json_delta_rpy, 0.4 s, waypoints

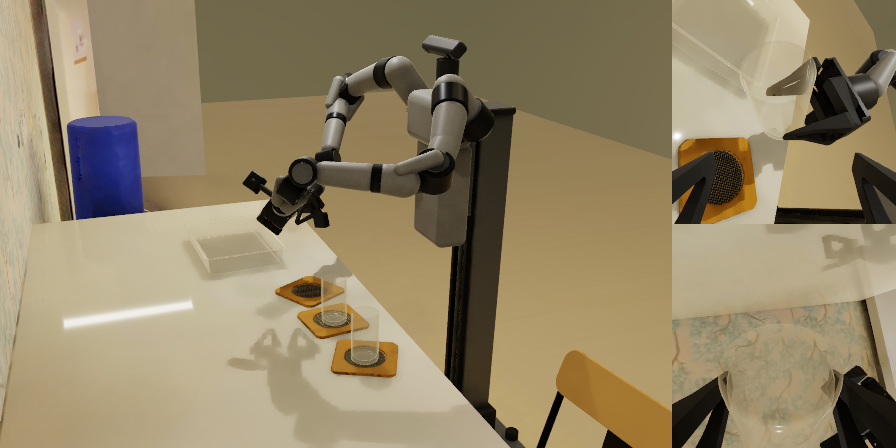R 407 -62 197, 71 52 -48, -48 85 20, 62. L 455 41 268, -24 -87 -42, -70 -15 70, 87. Camera 931 1690 852, -33 -88 -34, -94 35 0

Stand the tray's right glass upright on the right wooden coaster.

{"right": {"position": {"x": -1.2, "y": 10.7, "z": 3.3}, "rotation": {"roll": 0.8, "pitch": -1.2, "yaw": 1.0}, "grip": 0.56}, "left": {"position": {"x": -0.1, "y": -0.3, "z": -0.4}, "rotation": {"roll": 0.0, "pitch": 0.0, "yaw": -0.1}, "grip": 0.97}}
